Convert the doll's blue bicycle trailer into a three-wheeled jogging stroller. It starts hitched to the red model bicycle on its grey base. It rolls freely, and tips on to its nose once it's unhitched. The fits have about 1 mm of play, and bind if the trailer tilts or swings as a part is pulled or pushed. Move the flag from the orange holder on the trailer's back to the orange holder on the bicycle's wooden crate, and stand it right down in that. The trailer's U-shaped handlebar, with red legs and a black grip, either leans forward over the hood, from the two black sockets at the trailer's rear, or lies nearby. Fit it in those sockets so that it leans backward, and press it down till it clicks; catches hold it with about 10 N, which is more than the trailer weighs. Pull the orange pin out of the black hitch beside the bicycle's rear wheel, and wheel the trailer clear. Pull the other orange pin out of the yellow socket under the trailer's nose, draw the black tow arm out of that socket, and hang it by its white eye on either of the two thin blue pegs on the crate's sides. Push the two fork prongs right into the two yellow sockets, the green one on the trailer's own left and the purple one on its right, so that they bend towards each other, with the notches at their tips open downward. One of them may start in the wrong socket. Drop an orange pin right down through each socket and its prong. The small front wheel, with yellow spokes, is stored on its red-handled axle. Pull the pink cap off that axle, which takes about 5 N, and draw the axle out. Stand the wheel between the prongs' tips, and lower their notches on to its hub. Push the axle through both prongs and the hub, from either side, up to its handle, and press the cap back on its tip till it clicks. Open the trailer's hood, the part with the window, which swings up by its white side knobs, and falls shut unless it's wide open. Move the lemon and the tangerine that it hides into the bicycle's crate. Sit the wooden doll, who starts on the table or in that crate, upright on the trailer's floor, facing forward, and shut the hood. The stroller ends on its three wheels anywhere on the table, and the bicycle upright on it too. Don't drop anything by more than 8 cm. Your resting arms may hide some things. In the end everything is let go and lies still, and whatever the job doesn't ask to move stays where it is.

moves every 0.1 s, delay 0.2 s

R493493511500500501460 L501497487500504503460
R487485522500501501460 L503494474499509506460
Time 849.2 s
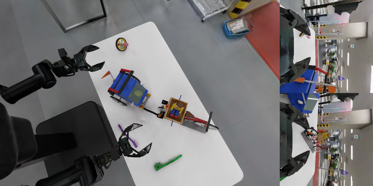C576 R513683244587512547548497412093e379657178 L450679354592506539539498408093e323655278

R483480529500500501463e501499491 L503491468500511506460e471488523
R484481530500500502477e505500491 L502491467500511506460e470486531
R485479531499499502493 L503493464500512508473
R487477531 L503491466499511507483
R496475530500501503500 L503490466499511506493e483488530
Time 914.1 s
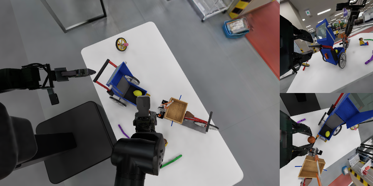C576 R507677268507591541600491503036e475593171 L443661318589538526456587523037e300639286

R527489490500496496490
R535486486500497495490
R523490491500498496490
R523491491500498496490
R528489490500496496490
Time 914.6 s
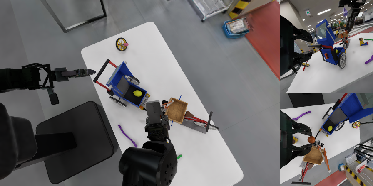C576 R520672262512590542598483509036e474589167 L443661318589538526456587523037e300639286

R535486485500496495490
R523490490500498496490e499501496
R524494499499498496490e502504506
R529495507500496496490
R532495508500497496490
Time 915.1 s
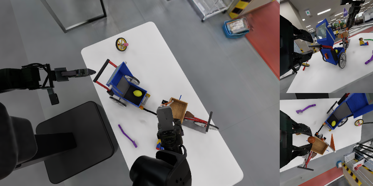C576 R533667258516589542596476516036e474588167 L443661318589538526456587523037e300639286

R523503516
R515509528500499499490
R510513531
R507509517
R505512511
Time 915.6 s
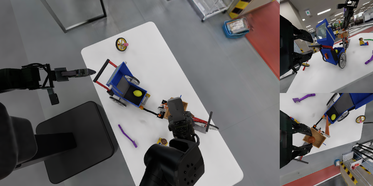C576 R544668267518589543594471520036e476590178 L443661318589538526456587523037e300639286

R506515510
R503517511
R504514508
R503511506
R502510504
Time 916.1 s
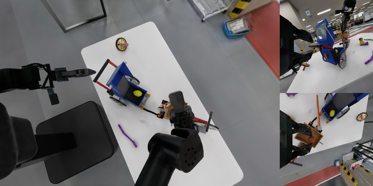C576 R547673273518589543594471520036e477594187 L443661318589538526456587523037e300639286

R502508503
R501508503
R501507503
R501507503
R502506502
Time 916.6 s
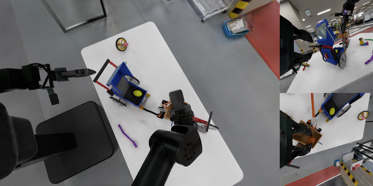C576 R548678276518589543594471520036e477596191 L443661318589538526456587523037e300639286

R501504501
R500502500
hold
hold
R500501500500500499514
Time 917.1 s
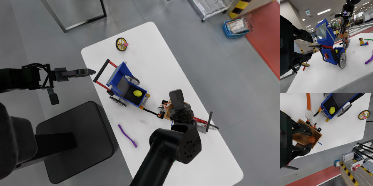C576 R548680276518589543594471520036e477597193 L443661318589538526456587523037e300639286

R500501500500500499508
R499501499500500500506
hold
hold
hold
hold
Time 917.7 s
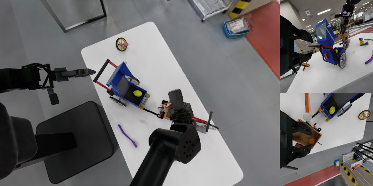C576 R548680277518588543593471520043e477597191 L443661318589538526456587523037e300639286

R496483490
R491466480
R489469474
R484485473
R482497472
R483500472
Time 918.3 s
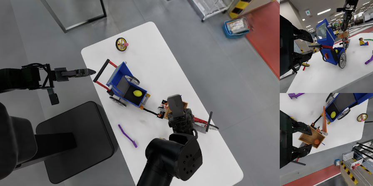C576 R544672268519588543594471520043e476592180 L443661318589538526456587523037e300639286

R482503471500499501500
R482505470
R478506474
R473507477
R470508479499500502500e487506473
